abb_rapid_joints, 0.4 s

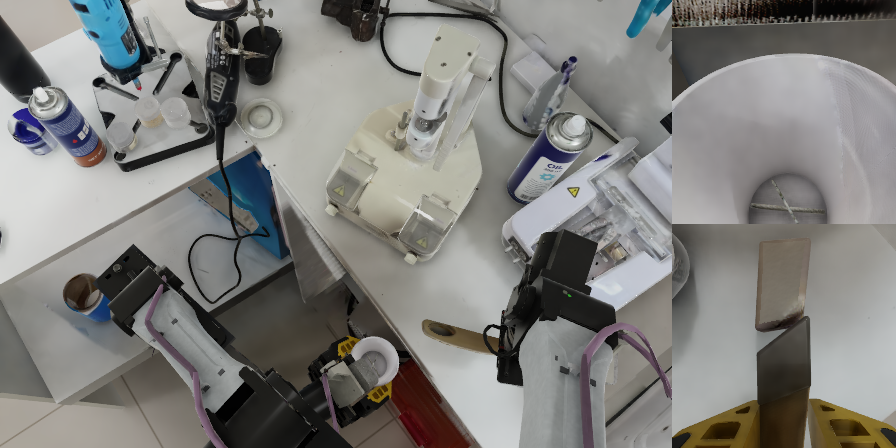R joints 17 90 56 -53 12 77, 269 -185 76, 11 -19 -98, -87 -50 -1, 22. L joints -91 148 32 64 -69 -50, 149 -42 -79, 93 -24 -29, -25 -97 0, 59. Camera 40 -62 829, 26 22 -94, 65 -76 0
T_ROB_R: MoveAbsJ [16.9,90.4,56.4,-52.9,12.3,76.6], vmax, fine, tool0;
T_ROB_R: g_MoveTo 22.4;
T_ROB_L: MoveAbsJ [-91.1,148.0,31.5,64.0,-69.0,-50.5], vmax, fine, tool0;
T_ROB_L: g_MoveTo 59.3;

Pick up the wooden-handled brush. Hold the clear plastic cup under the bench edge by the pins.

T_ROB_R: MoveAbsJ [16.2,94.3,50.7,-41.4,24.2,74.3], vmax, fine, tool0;
T_ROB_R: g_MoveTo 0.0;
T_ROB_L: MoveAbsJ [-92.2,129.9,26.5,42.0,-68.8,-58.9], vmax, fine, tool0;
T_ROB_L: g_MoveTo 58.3;
